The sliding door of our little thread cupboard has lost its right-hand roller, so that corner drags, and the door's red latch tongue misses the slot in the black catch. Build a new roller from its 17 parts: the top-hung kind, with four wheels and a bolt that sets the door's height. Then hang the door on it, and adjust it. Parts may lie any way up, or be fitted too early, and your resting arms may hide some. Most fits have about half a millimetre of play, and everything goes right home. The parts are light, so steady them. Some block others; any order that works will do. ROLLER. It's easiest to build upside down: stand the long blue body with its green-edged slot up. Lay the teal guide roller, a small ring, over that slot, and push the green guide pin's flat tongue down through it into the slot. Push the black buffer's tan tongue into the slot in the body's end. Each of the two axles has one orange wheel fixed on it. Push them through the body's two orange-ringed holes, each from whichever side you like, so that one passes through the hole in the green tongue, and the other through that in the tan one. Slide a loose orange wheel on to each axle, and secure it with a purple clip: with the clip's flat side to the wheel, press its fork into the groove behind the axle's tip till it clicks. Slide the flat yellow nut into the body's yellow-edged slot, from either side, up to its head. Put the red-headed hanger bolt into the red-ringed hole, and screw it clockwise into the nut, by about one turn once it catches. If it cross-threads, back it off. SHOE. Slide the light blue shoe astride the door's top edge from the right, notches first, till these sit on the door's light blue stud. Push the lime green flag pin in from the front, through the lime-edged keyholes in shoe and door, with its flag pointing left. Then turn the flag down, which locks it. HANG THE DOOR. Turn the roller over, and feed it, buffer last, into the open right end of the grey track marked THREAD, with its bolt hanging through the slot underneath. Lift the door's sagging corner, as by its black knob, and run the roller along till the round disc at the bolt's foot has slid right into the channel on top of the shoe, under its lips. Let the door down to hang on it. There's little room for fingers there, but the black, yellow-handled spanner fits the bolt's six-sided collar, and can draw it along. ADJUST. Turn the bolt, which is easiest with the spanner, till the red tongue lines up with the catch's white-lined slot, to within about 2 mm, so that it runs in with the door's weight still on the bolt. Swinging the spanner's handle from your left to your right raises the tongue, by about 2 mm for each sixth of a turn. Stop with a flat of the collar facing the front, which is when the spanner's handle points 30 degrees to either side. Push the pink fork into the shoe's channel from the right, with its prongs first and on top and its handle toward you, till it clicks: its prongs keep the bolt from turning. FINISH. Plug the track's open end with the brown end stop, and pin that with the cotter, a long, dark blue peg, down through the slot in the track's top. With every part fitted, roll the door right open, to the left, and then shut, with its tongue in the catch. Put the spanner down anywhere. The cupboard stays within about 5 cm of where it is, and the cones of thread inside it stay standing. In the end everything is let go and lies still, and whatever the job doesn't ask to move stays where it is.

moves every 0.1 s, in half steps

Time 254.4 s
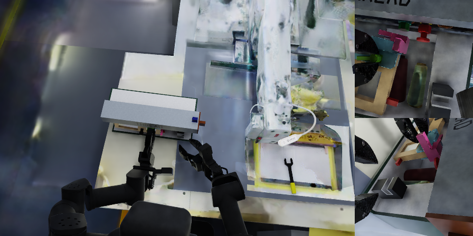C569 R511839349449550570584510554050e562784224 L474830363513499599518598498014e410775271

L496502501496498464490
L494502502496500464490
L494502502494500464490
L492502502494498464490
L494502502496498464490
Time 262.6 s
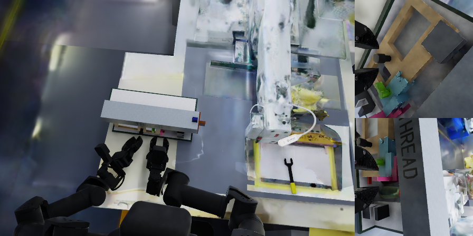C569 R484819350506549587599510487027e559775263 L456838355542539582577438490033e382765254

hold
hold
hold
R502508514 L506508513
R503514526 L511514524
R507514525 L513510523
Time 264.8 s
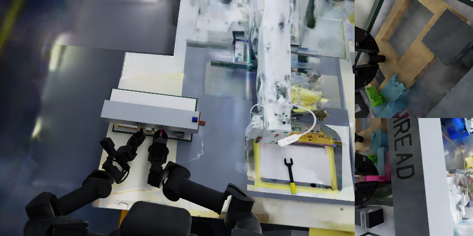C569 R484824358506549587599510488010e556775265 L460842363542539582577437490020e389769258

R502500499500500500491 L501500502500500500481
R504500499500500500491 L498500501500500500481
R506502500500500500491 L496500501500500500481
R508502500 L492500502
R508502498 L490500503
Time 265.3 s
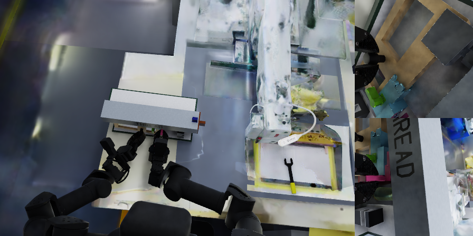C569 R485824358505549587599510488010e556775265 L460842363542539582577437490020e388769259

R512504499 L486500502
R514504498 L482500503
R516506498 L480500504
R512504499 L482500503
R506502498 L487500504
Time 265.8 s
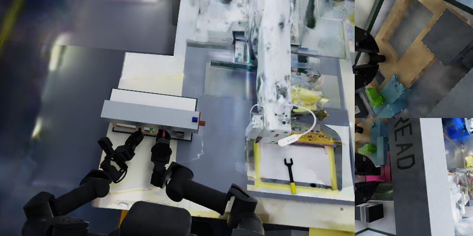C569 R487825358506549587599510488010e558775264 L458842363542539582577437490020e387768258

L492500502
L494500502
L494500502
L494500502
L494500502
L494500502
L494500502
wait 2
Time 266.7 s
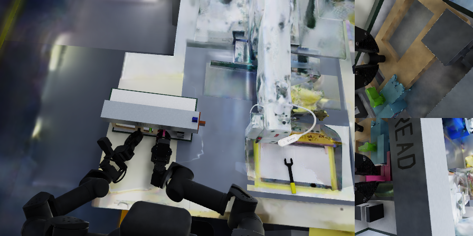C569 R487825358506549587599510488010e558775264 L457842363542539582577437490020e387768258

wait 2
R501502489
R502504477
R502506456
R500506442
R516516441499500498491 L510494499498500494490
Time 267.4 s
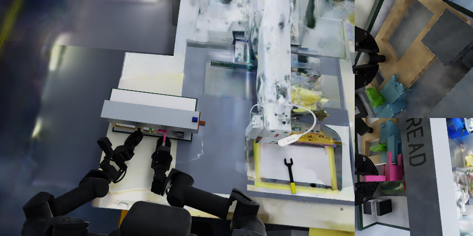C569 R488825350506549587599510487010e561776260 L457842363542539582577437490020e387768258

R535524448498500494491 L520488498498500486490
R557534465497500490491 L526486497498500484490
R563536480497500490491 L528486496498500486490
R553530489498500492491 L524488497499500490490
R545524489498500492491e524500476 L522492498500500494490
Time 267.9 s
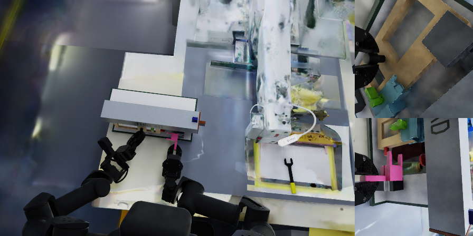C569 R501832343510550586599504487010e570776255 L461840363545536582571430492020e388769258

R537520491500498494491e520502476 L520494496
R539522491498500494491 L518494497
R533518493 L516494498499500496490
R524512497499500496491 L516494498
R514508498 L514494498
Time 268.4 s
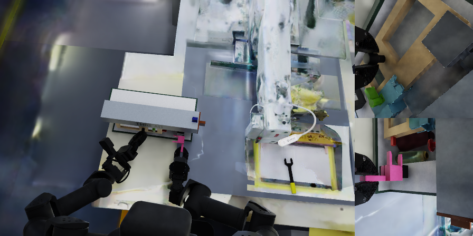C569 R508836342511550586599500487010e574775252 L463840363545536582570429492020e389770258

R506504498 L518494497
L524494497
L524494497501502496490
L524494497
L524494497
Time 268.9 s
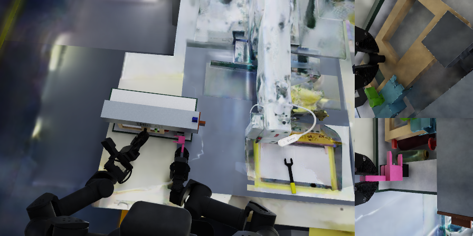C569 R509836342512550586599500487010e574775251 L466840362546535581569428492020e390770258

Re495506489 L524494497
Re495506489 L516496498
L512496499
L510496499
L510496499
L508496500
L508496500
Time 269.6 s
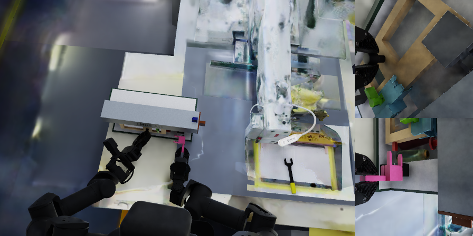C569 R509836342512550586599499487010e574776250 L467840362546535581569428492020e391771258

L506496498
L504496499
L504496499
L504496499
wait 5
L502500499
L506498498499500498490
L512498499
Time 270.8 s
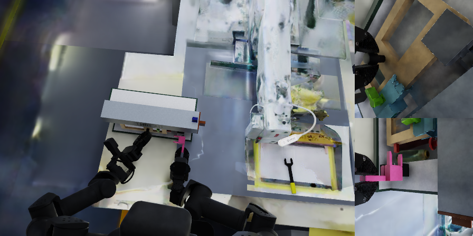C569 R509836342512550586599499487010e574776250 L468839362547535581569428492020e391771258

L518500497
L520502496
L518502497
L518502497
L518502497
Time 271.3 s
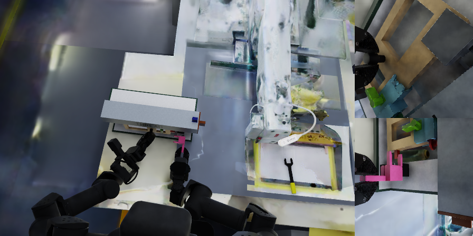C569 R509836342512550586599499487010e574776250 L473839361547535581568427492020e393772258

L516504498
L514506498501500504490
L516506498
L518504497
L512502499
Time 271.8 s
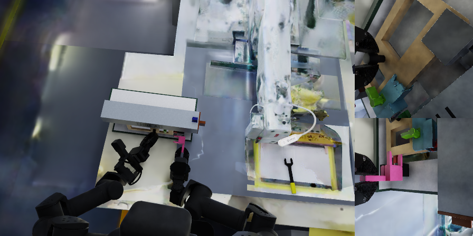C569 R509836342512550586599499487010e574776250 L476839361546535582569429491020e396774258

L514502498
L514502498
L514502498
L514502498
L514502498
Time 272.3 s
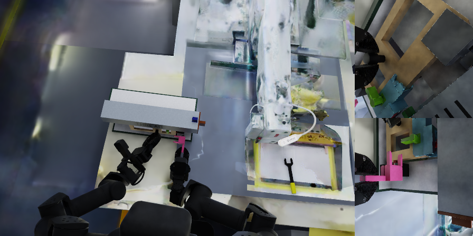C569 R509836342512550586599499487010e574776250 L479839360546535582569428491020e397775259

L514502498
L508502500
hold
hold
hold
R531466527
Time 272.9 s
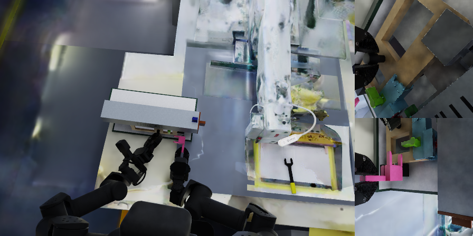C569 R509836342511551585599499488010e574775251 L481839360546535582569428491020e398775259

R562430555
R546400574505502496491
R503398570505500496491
R460434541
R451466524
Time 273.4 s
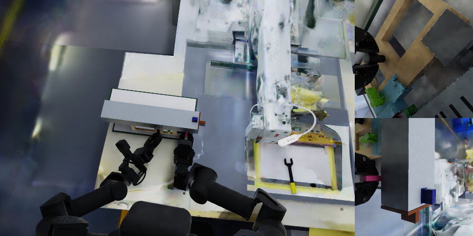C569 R512818355512549586599498488010e579770258 L481839360546535582569428491020e398775259

R466494506
R490500501
R506502500
R504502501
R504502501
R504502501
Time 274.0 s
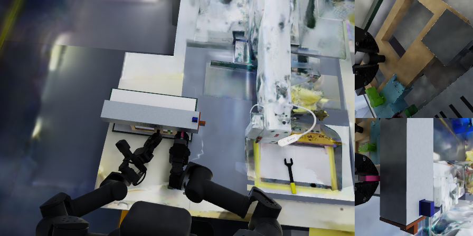C569 R508817355511549586599498488010e576771260 L481839360546535582569428491020e398775259

hold
hold
hold
hold
R501504502496500501491
R501506504490500503491
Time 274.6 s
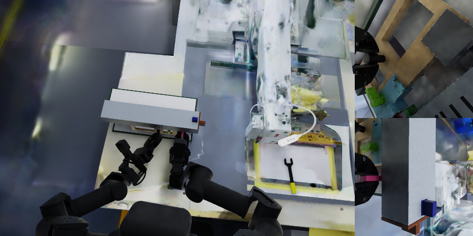C569 R509819355511551585599498488010e576770260 L481839360546535582569429491020e398775259

R502502506492500502491
R502496506
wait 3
R496498501
R494496500
R490498501
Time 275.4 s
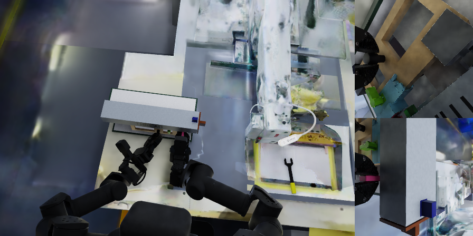C569 R509819355511553584599498488010e576770261 L481839360546535582569429491020e398775259

R484498502
R482498503
R480500502
R476500503e474514497
R471498502e474514497
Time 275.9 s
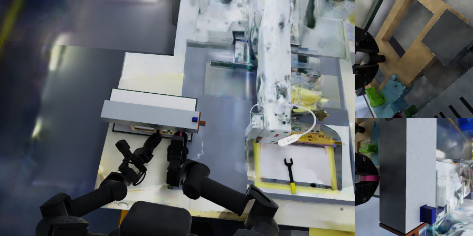C569 R507819356513553584599497487010e573771262 L480839360546535582570429491020e398775259

R471498502
R469496501 L504500499
R463494502 L506500498
R463494502 L508500498
R467494501 L510500497
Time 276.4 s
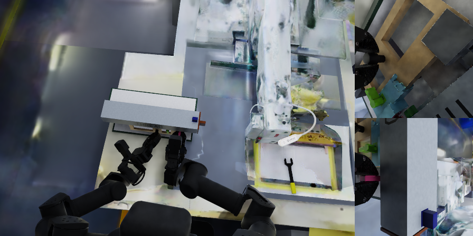C569 R506819356515553583599496485010e571772262 L479839361545535582570429492020e398775259

R471494500 L512500497
R473492499501494504491 L512500497
R477492498501494504491 L512500497
R477492498501494504491e490508493 L513500496
R477492498501496504491e490508493 L513500496
R477494498 L512500497
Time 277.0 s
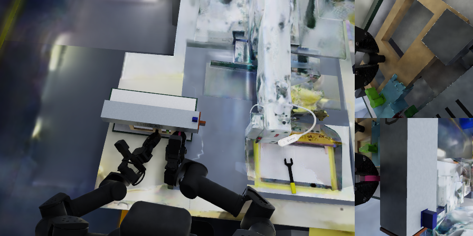C569 R506819356515553583599496485010e570773261 L479839361545535582570429492020e398775259

R475494499501496504491 L512500497
R475494499501496504491 L512500497
R475494499501496504491 L512500497
R475494499501496504491 L512500497
R475494499501494504491 L512500497
R475494499502494506491 L512500497
R475494499502494506491 L512500497
R475494499501494504491 L512500497
R475494499501496504491 L512500497
R475494499501496504491 L512500497
R483494499499496504491 L512500497
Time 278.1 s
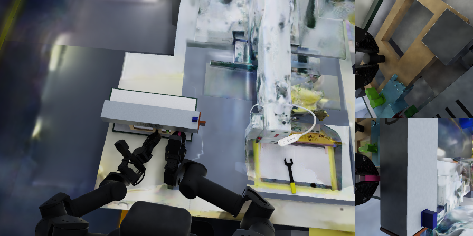C569 R506819356515553583599496485010e570773260 L479839361545535582570429492020e398775259

R489492497499494504491 L512500497
R495492497501494504491 L512500497
R501494496 L512500497
R497496497 L508500498
R501498498 L506500498
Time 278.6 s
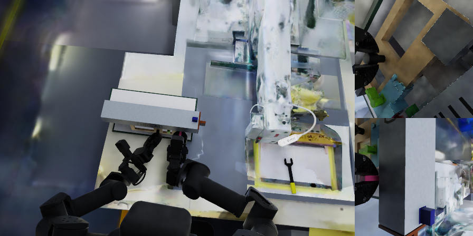C569 R506818356512553584599497487010e572772260 L480839360546535582570429491020e398775259

R507500496e504506484
R510500497e502506485
R512502497
R512500497
R512500497
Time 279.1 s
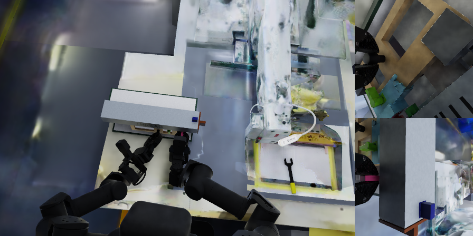C569 R509818356512553584599497488010e574773257 L481839360546535582570429491020e398775259

R504500499
hold
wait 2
R496502501503498503491
R492504502506496507491
R492506500
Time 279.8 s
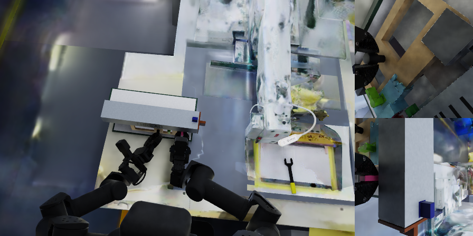C569 R508818356509551585599500489010e575773257 L481839360546535582569429491020e398775259

R487504499
R482500501
R478500502
R478500502
R475500501
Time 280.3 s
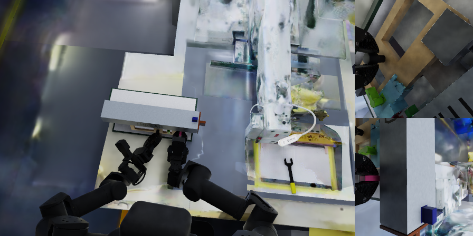C569 R506819356510551585599500488010e572774257 L480839361546535582570429492020e398775259

R475500501
R473500501 L506500498
R470498502 L508500498
R470498502 L510500497
R471498502e484508496 L510498499
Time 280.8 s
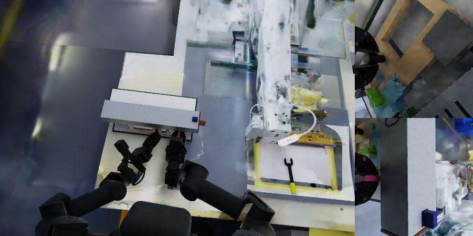C569 R505819357512551585599499487010e570774258 L479839361545535582570429492020e398775259

R473498501501494504491e486508496 L512498497
R477498500499494504491 L513498496
R481498499499494504491 L513498496
R481498499499494504491 L513500496
R481498499501494504491 L513500496
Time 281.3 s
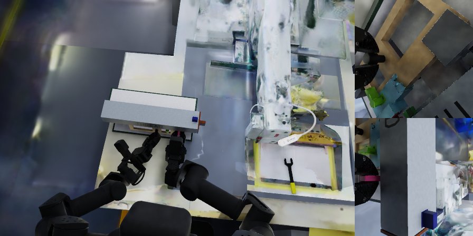C569 R505819357512551585599499487010e570775257 L479839361545535582570429492020e398775259

R481498499501496504491 L513498496
R481498499 L513498496
R481498499 L513500496
R481498499501494502491 L513500496
R481498499501494502491 L513498496
R481498499 L513498496
R481498499 L513500496
R481498499 L513500496
R481498499 L513498496
R481498499 L513498496
R481498499 L513500496
R487498499 L513500496
R493498498 L513498496
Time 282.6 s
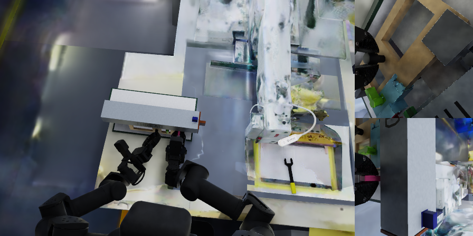C569 R505819357511551585599499488010e570775257 L479839361545535582570429492020e398775259

R499498498 L513498496
R503498497 L512500497
L510500497
R501500498 L506500498
R505500496
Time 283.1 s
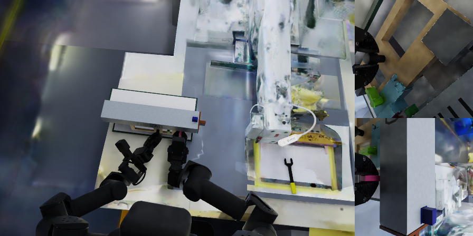C569 R506819356509551585599500489010e572774256 L480839361546535582569428492020e398775259

R503500497
R508500498
R510500499
R508500500
hold
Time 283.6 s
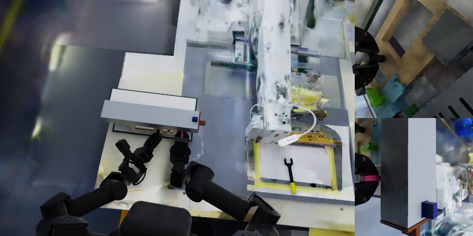C569 R508819356509551585599500489010e574774255 L481839361546535582569428492020e398775259

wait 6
R500500500
R496502501
R490502501
R484502501
R478500502
R478500502
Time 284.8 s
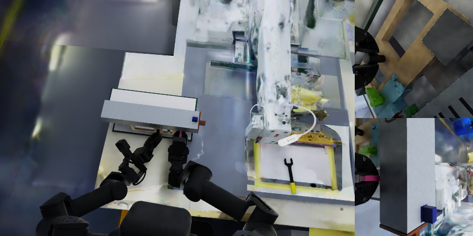C569 R506819356510551586599500488010e572774256 L481839361546535582569428492020e398775259

R475500501
R475500501
R473500499
R469500501 L504500499
R467500501 L506500498
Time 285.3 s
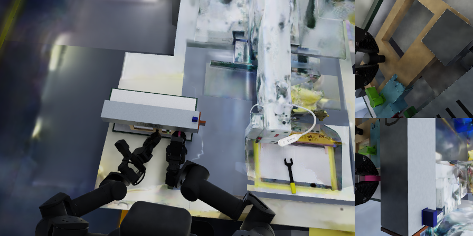C569 R505819357512551585599499487010e570775256 L479839361545535582570429492020e398775259

R469500501 L508500498
R473500499499494504491e485506498 L510498497
R477498500499494504491 L510498497
R481498499499494504491 L512500497
R481498499499494502491 L512500497
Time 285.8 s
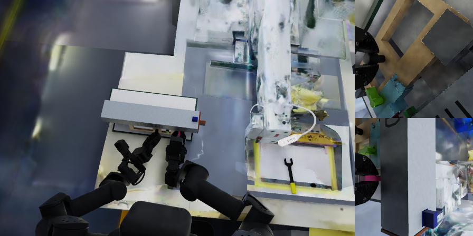C569 R505819357512551585599499487010e569776256 L479839361545535582570429492020e398775259

R479500500 L512498497
R479500500 L510498497
R479500500 L510500497
R479498500 L512500497
R479498500 L512500497
R479500500 L510500497
R479500500 L510498497
R479498500 L512498497
R479498500 L512500497
R479500500 L512500497
R479500500 L510500497
R479498500 L510498497
R485498498 L512498497
R491500498 L512500497
R497500497 L510500497
R501500496 L510500497
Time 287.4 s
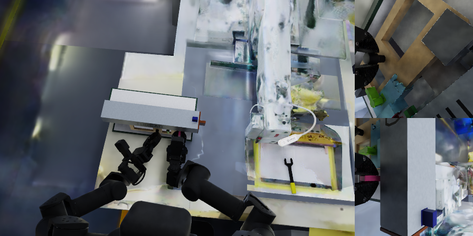C569 R506819357510551585599499488010e571775256 L480839361545535582570429492020e398775259

L508500498
R501500498 L504500499
R505500496
R503502497
hold
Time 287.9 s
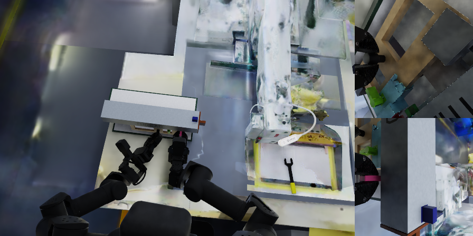C569 R506819356509551585599500490010e572775255 L481839361546535582569429491020e398775259

hold
hold
hold
R500500500498500501491
R500500500494500502491
R496500501
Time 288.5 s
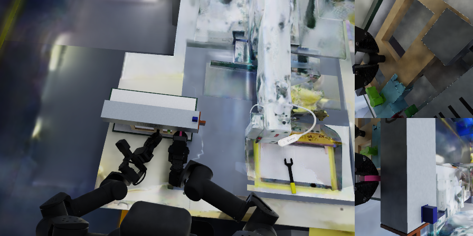C569 R506819356508553584599501489010e573775255 L481839361546535582569429491020e398775259

R492498502
R490500503
R488502501
R485502500
R483502499
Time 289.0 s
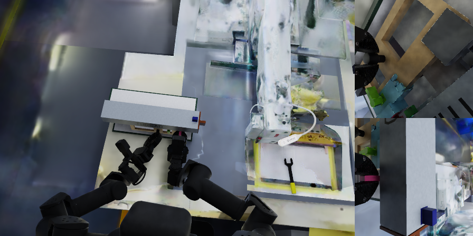C569 R506819356510553584599500488010e571775256 L480839361546535582570429492020e398775259

R480500502
R478500502
R474500503
R471500502 L506500498
R471500502e479508500 L506500498
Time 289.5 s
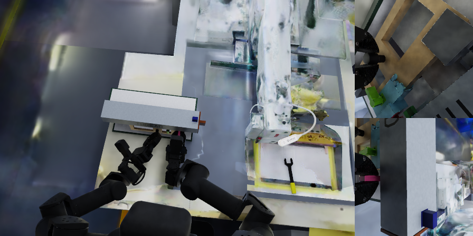C569 R505819357512553584599499487010e569775256 L479839361545535582570429492020e398775259

R474500503e483508499 L508500498
R474500503499496504491 L508500498
R478500502499494504491 L508500498
R482500501499494504491 L508500498
R482500501499494504491 L510500497
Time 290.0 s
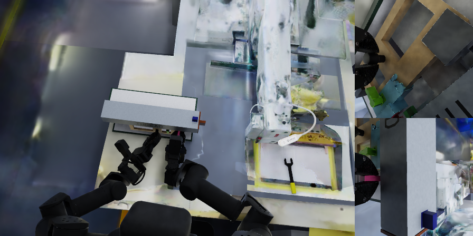C569 R505819357512553584599499487010e568776255 L479839361545535582570429492020e398775259

R482500501499494504491 L510500497
R482500501499496504491 L510500497
R482500501499496504491 L510500497
R482500501499496504491 L510500497
R482500501499494502491 L510500497
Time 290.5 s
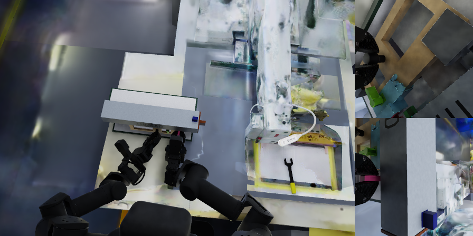C569 R505819357512553584599499487010e568776255 L479839361545535582570429492020e398775259

R482500501499494502491 L510500497
R482500501499494502491 L510500497
R482500501499496504491 L510500497
R482500501499496504491 L510500497
R482500501499496502491 L510500497
R482500501499494502491 L510500497
R482500501499494502491 L510500497
R487500499499494502491 L510500497
R492500500499494504491 L510500497
R498500499 L510500497
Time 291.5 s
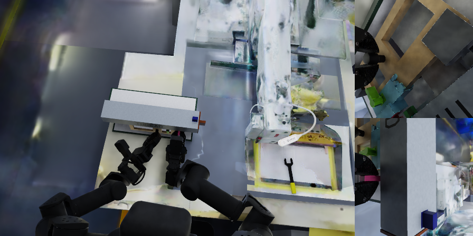C569 R505819357510552585599500488010e569776255 L479839361545535582570429492020e398775259

R501500498 L508500498
R506500498 L508500498
R508500498 L504500499
R504500499
hold
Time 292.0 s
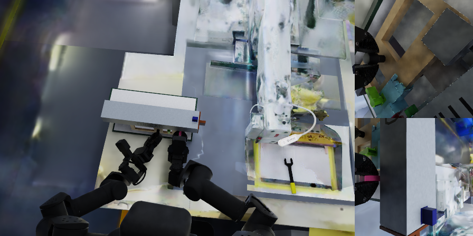C569 R506819356508553585599501490010e571776254 L481839361546535582569429491020e398775259

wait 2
R499500498500502500491
R500500500501504498491
R492502500
R484500501
R480500502
R473500501
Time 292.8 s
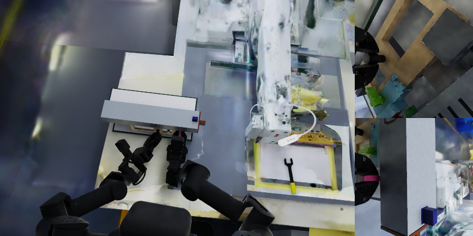C569 R506819357512552585599499486010e569776255 L480839361546535582570429492020e398775259

R476500503
R473500501 L504500499
R470500502 L506500498
R470500502501494502491 L506500498
R471500502501494504491 L508500498
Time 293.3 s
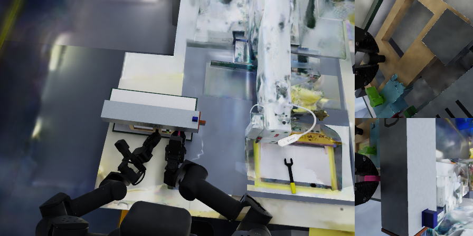C569 R505819357513552584599498485010e567777255 L479839361545535582570429492020e398775259

R474498503501494504491 L508500498
R478498502501494504491 L508500498
R480498502501494504491 L508500498
R480498502501494504491 L508500498
R480498502501494502491 L510500497
R480498502501494502491 L510500497
R480498502501494502491 L508500498
R480498502501494502491 L508500498
R480498502501494502491 L510500497
R480498502501494502491 L510500497
R480498502499494504491 L508500498
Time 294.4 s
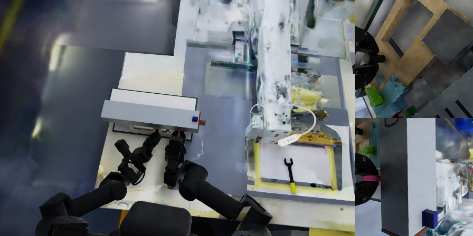C569 R505819357513552585599499485010e568777255 L479839361545535582570429492020e398775259

R480498502499494504491 L508500498
R480498502501494502491 L510500497
R480498502 L510500497
R480498502 L508500498
R480498502 L508500498
R485498500 L510500497
R492498500 L510500497
